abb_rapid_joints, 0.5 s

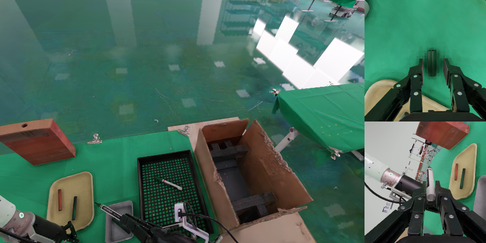R joints 22 -63 -42 55 -11 -54 0, 339 49 207, 58 81 -8, 26 -28 -92, 13. L joints -84 66 92 -22 75 70 59, 321 267 18, -18 -19 -96, -65 76 -3, 30. Camera 221 -57 778, 63 -18 -75, -19 -98 7
T_ROB_R: MoveAbsJ [22.0,-62.8,-42.5,55.2,-11.0,-53.5,-0.3], vmax, fine, tool0;
T_ROB_R: g_MoveTo 13.2;
T_ROB_L: MoveAbsJ [-83.9,65.7,91.9,-22.4,75.1,69.8,59.0], vmax, fine, tool0;
T_ROB_L: g_MoveTo 30.2;

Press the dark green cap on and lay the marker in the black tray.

T_ROB_R: MoveAbsJ [21.8,-62.9,-42.4,55.3,-11.1,-53.5,-0.4], vmax, fine, tool0;
T_ROB_R: g_MoveTo 0.0;
T_ROB_L: MoveAbsJ [-83.4,65.3,90.9,-23.6,76.0,69.2,57.9], vmax, fine, tool0;
T_ROB_L: g_MoveTo 0.0;
